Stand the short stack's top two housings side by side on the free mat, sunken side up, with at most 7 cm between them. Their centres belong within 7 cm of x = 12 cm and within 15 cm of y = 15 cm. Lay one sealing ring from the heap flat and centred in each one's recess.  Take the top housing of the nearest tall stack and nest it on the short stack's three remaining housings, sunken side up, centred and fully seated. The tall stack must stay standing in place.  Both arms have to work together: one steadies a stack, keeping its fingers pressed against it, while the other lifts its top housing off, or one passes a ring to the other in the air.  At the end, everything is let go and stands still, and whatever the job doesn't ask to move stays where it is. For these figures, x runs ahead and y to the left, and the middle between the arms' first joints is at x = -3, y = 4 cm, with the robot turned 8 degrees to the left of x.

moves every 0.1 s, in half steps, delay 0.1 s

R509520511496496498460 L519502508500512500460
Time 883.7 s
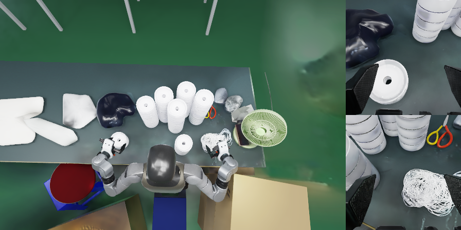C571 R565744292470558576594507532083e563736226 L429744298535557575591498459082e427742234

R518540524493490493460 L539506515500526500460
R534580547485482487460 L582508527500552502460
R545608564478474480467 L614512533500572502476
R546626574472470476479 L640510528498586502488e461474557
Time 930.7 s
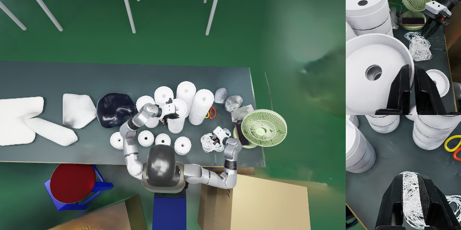C571 R565750305453574548572501569016e575723241 L515705320582557502503500400004e451701300

L502476500
L502468502
L512462481502514500497
L524462458502528498497
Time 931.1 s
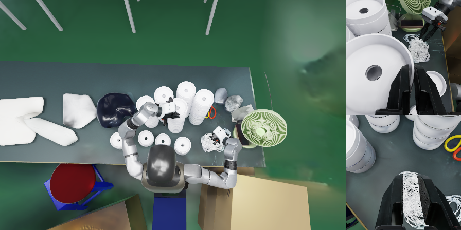C571 R565750305453574548572501569016e575723241 L516700318582557501501499400004e451697299

L547478422502550498497
L561490395500568498497
L551534388500562498497
L535570394502550498497
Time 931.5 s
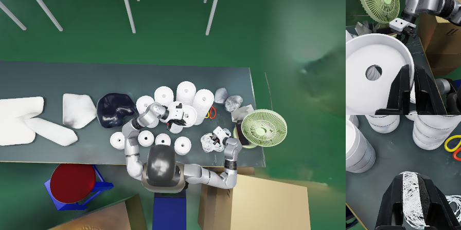C571 R565750305453574548572501569016e575723241 L524697304579555475470499405004e456695299

L511606411502528498497
L498618426506514498497
L484628445506498498497
L480632452508494499497
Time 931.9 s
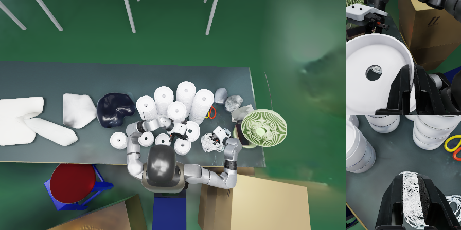C571 R565750305453574548572501569016e575723241 L526717290574555462456497410004e456711302

L477630458508490499497
L479626464508490501497
L486606473508494501497
L493584483508498501497
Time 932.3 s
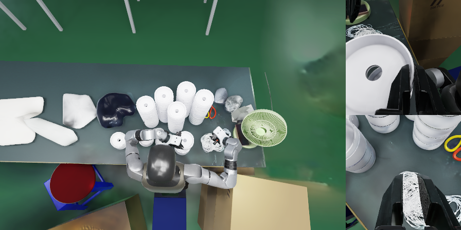C571 R565750305453574548572501569016e575723241 L521740283576556467462497408004e449730298

L501554490506500498497
L502538494
L502518494
L502510496
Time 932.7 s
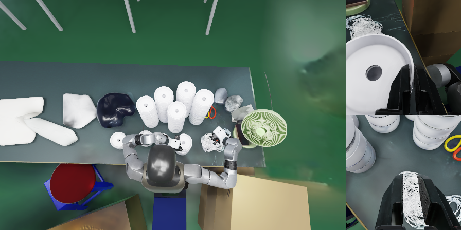C571 R565750305453574548572501569016e575723241 L521750282577557470464499407004e445736294

L500504496
L500502496
L500502496
L502502494
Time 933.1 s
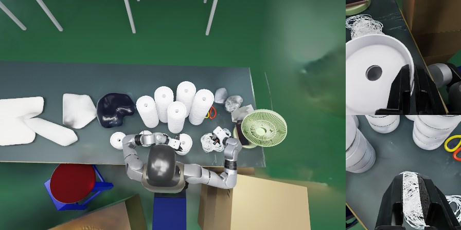C571 R565750305453574548572501569016e575723241 L521750282577557470464500407004e445736293

L502502496
hold
hold
hold
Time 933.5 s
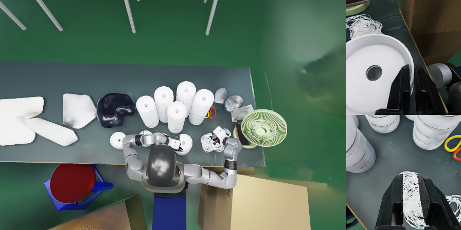C571 R565750305453574548572501569016e575723241 L521750282577557470464500407004e445736293

hold
L496504496502502502497
L495506492504504502497
L497514494
L496522498
L498522500
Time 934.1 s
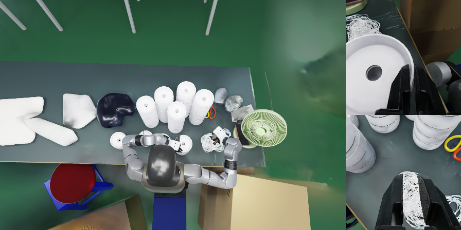C571 R565750305453574548572501569016e575723241 L521752281576558469462501408004e445736293

L500520502
L500512504
L500510504
L498506504
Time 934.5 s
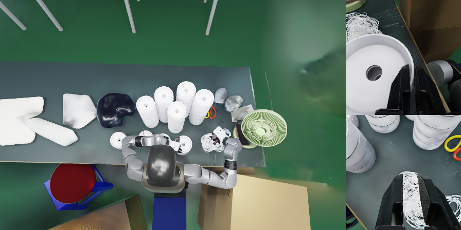C571 R565750305453574548572501569016e575723241 L521754281576558469461502408004e444737292

L500504502
hold
hold
L498502502500500502523
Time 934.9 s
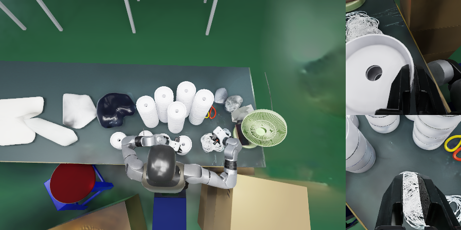C571 R565750305453574548572501569016e575723241 L521755281576558469462502408004e444737292

L500500502500500502523
L500480500500500502517
L500460500
L478446524
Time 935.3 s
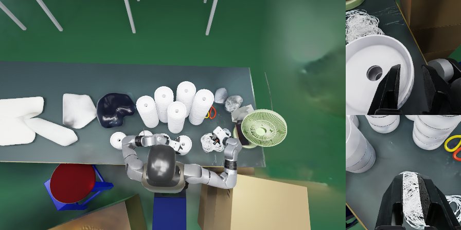C571 R565750305453574548572501569016e575723241 L520754281575559469461501408025e444736292

L458446547
L443456535
L445458506
L465470489
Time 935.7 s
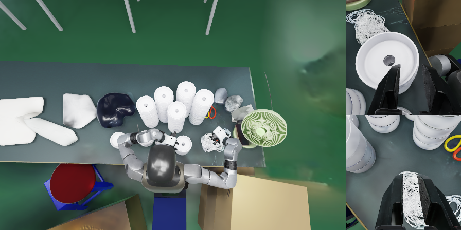C571 R565750305453574548572501569016e575723241 L513747287574560470463500407025e439731293

L485480491
L500488496
L500494500
L500494500
